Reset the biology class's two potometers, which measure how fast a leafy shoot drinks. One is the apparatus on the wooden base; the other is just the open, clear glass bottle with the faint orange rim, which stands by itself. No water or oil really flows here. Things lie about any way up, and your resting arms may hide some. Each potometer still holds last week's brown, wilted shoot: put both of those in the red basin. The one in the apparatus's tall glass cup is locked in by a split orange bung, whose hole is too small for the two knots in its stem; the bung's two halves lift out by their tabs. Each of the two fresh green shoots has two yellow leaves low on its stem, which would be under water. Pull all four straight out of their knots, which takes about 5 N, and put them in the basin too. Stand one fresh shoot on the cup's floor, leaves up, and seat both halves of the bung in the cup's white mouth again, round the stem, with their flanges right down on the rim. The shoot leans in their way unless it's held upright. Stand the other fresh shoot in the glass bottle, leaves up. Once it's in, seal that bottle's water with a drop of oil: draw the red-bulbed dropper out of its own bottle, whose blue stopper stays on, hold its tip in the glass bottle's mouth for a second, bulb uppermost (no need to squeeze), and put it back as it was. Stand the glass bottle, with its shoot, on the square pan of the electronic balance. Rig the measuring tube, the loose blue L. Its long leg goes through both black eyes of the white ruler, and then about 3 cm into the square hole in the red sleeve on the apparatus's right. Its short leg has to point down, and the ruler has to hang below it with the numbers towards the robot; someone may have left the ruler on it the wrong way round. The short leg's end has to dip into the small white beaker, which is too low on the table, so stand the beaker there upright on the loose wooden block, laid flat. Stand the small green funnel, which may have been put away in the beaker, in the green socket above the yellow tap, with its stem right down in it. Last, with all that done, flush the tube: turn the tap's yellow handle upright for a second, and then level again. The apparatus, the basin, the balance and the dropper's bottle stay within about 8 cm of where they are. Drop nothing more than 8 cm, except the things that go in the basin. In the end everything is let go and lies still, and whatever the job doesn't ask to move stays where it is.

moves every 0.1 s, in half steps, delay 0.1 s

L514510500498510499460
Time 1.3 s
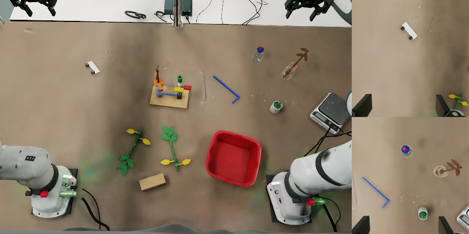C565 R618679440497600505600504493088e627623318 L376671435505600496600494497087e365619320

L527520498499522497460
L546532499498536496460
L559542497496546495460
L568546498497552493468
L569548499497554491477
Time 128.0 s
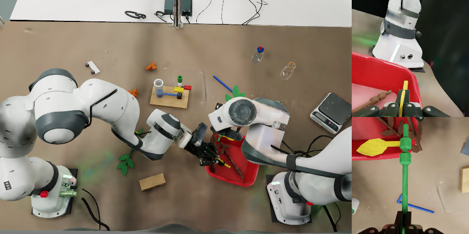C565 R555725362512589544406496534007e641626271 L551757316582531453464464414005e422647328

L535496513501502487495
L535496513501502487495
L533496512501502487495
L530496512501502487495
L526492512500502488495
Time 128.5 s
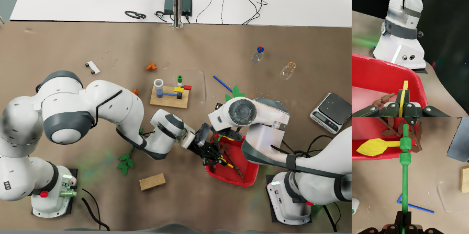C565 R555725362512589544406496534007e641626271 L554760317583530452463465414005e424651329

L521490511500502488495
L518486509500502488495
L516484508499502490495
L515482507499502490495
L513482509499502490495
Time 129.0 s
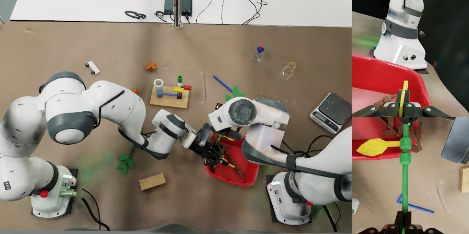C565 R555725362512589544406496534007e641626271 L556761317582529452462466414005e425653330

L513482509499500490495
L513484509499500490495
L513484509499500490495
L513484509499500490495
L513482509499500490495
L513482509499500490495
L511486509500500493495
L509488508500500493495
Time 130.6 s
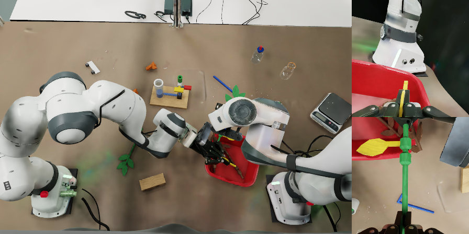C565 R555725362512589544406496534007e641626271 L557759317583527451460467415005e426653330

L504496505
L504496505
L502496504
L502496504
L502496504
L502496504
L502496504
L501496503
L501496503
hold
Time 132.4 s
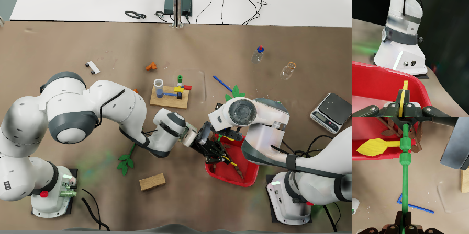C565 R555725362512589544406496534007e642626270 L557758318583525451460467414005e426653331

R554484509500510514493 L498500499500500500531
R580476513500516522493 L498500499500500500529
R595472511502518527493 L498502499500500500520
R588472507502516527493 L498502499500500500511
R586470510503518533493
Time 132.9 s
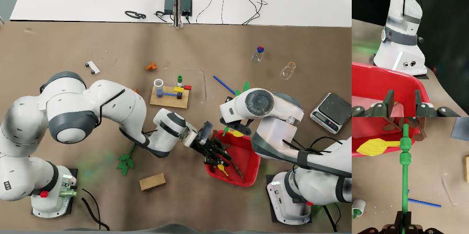C565 R564722366508590542410488543007e649630265 L558758318584525451460467414034e426653331

R583468515501520536493
R562478511500514529493
R549476520499516531493 L488484519494492501500
R539474528498520532493 L478466538487482501500
R525472540497524534493 L464448556482474503500
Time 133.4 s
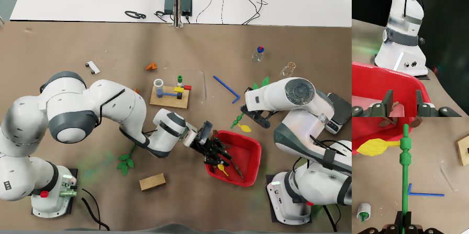C565 R576715369496591541420473553007e661640256 L558758320585524453462466414036e425653331

R511472545497524534493 L453432562479472503500
R502476542496520528493 L450430556481474504500
R484474544494520527493 L447426554479474503500
R470470550494522527493 L444424550476474504500
R464472553494522525493 L446430546476476504500
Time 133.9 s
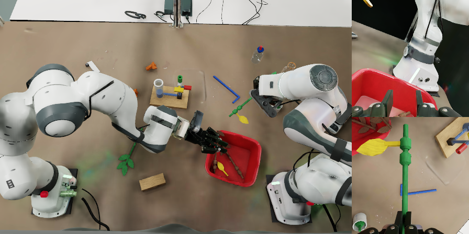C565 R578710376483590540434460563007e662641255 L553749332592519467477456413036e419647333

R449474560491524525493e465444565 L445428548473476502500
R436476566489524524493e458436580 L446426551471474500500
R433480564488524523493 L448430547473476502500
R429484559489520521493 L447430549472476499500
R429486554488518519493 L446426551471474498500
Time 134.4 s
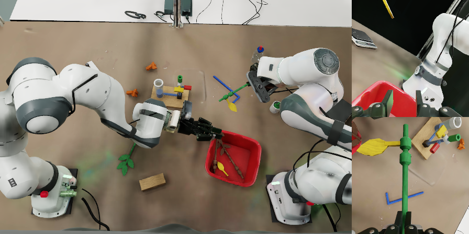C565 R571704383475588539448453571007e658635262 L547740343597515479490446417036e411639332

R436488547490516515493 L449430546472476496500
R454492535494512510493 L448428547472476496500
R469498523496508507493 L447426549470476495500
R480500513497506505493 L449430546473478494500
R486500507498504503493 L448428547471478493500
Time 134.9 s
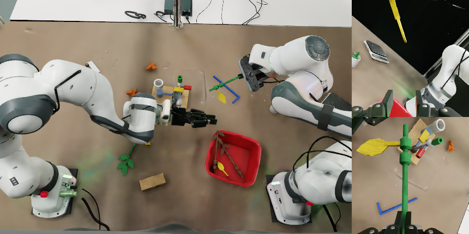C565 R562702390471588537456453577007e652629271 L540728356600509496503433426036e403632329

R488500507 L448426547470478491500
R490500505 L450430544470480491500
R490500505 L452428545472480489500
R488500504 L451428547470478488500
R488500504 L474436540473482490500
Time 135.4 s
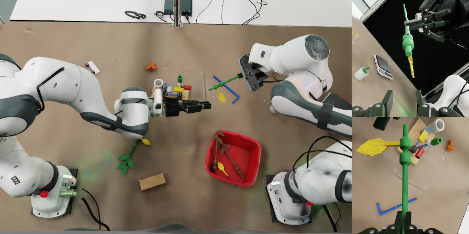C565 R562702391470588537457453577007e652628271 L534717368599503510509422438036e396628326

R488502504 L497446531479486491500
R490502505 L521464519484494495500
R490502505 L534478510489498498500
R490502505 L543488506490500501500
R490502505 L538498503492500502500
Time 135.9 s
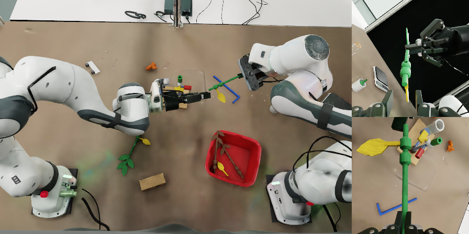C565 R562702391470588537457453577007e652628271 L534710373598498518509418444036e394626324

R490502505 L538504503491500503500
R490502505 L535506501492500505500
R492502505 L535506501492500505500
R496500502 L536504499494502506500
L534504498495502504500
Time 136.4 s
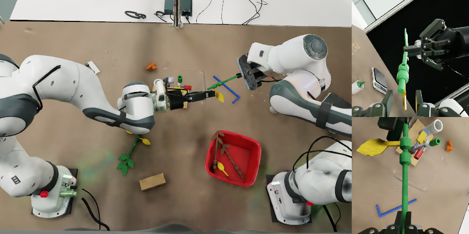C565 R561702391470588537458453578007e652628272 L538709375598498518508417445036e396628326

L534504498495502504500
L532506499495502504500
L525506497494500506500
L519504496494500506500
L515504495495500504500
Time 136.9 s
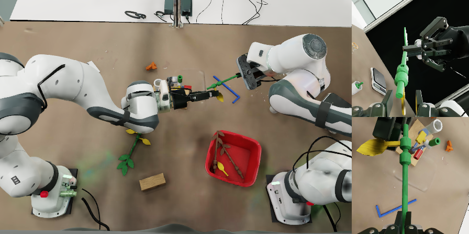C565 R561702391470588537458453578007e651628273 L541709375598498518508416446036e398629327

L513502494497502505500
L512502496497502505500
L512502496497502505500
L512504496497502505500
L512504496497502505500
L512504496497502505500
L512504496497502505500
L510504495497502505500
L510502495
L508502495
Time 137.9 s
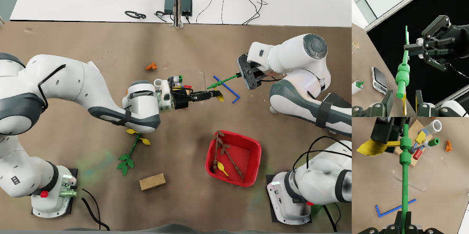C565 R561702391470588537459453578007e652628273 L542710375598499518509416446036e399629327

L504502498
hold
hold
L504502500492506505464
L505502503490510508464
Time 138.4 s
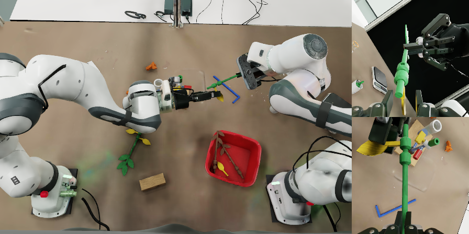C565 R561702391470588537459453578007e652628273 L543710375598500518510416446034e399630327

L505500503491510506467
L502500504495506504477
L501502503496504502486
L500502500499502502494
L504514486497502501494
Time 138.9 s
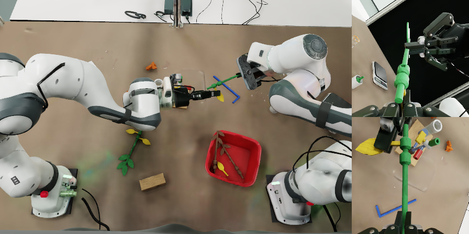C565 R561702391470588537459453578007e652628273 L543710375599503515510415449006e399630327

L507526474496504500494
L512538463494504501494
R499494502 L514544452494504498494
R498490506 L515546448494502498494
R497484508 L515548448494502498494
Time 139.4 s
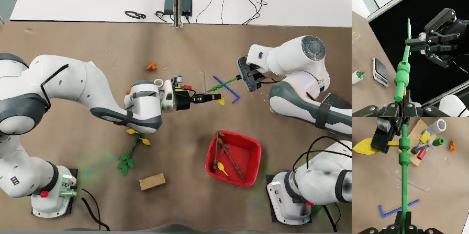C565 R561704390471589536458454578007e652628273 L545713372599504514510414451006e401631328

R497486508 L509544456
R497494508 L503526473
R498502506 L501512484
R498504506 L500504486503500495494
R498506506 L501502484503500495494
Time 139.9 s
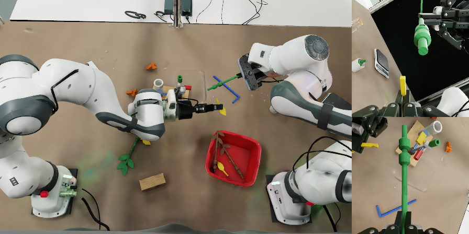C565 R561701390469588537458453578007e653628272 L547721365599506512511412454006e404633329

R498506506 L502504482503500495494
R498506506 L503504481503500495494
R498506506 L503506481503500495494
R498506506 L500502486503498495494
R498506506 L498498492503498495494
